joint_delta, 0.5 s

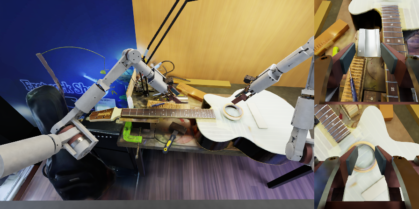R joints 147 -68 -88 -89 40 132 -37, 585 -368 206, 22 26 -94, 76 -65 0, 33. L joints -134 -103 130 -74 -49 82 38, 638 -108 162, 1 -68 -73, -100 0 -1, 48. Torso joints 622. Base. Head 0 48. Camera 113 -1 696, 67 -1 -75, 0 -100 0

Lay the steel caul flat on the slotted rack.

R500500500500500500500501 L451477500735424407690457 B500500499 E500500
